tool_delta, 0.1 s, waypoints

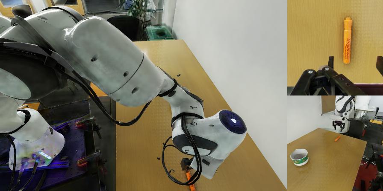R 220 643 208, 0 100 1, 99 0 11, 70. Camera 761, 1 72 70, 100 -1 0

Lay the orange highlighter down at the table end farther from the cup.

R501500500500500500499
